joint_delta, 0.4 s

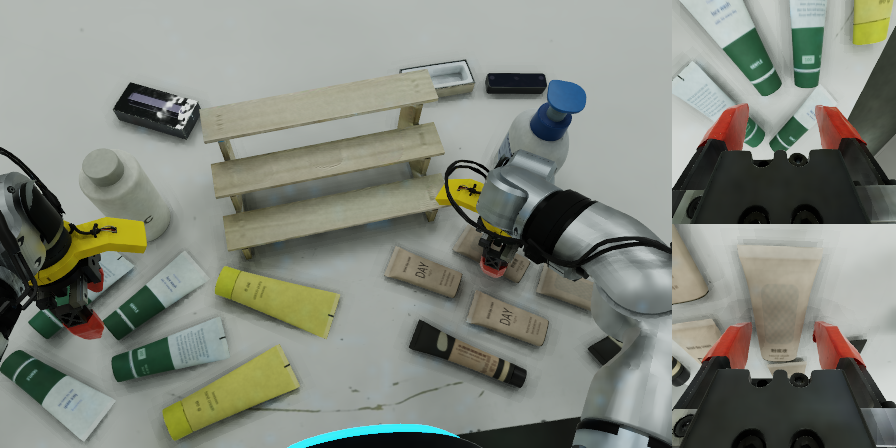R joints -83 -50 88 24 34 68 59, 295 -220 15, -12 -13 -98, 78 -63 -1, 50. L joints -113 71 -123 21 -34 17 -86, 263 261 91, -25 -4 -97, -95 -19 25, 56. Camera 83 20 639, 41 -5 -91, -12 -99 0

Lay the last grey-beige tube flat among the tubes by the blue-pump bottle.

R419450536440495528567501 L500500500500500500500499
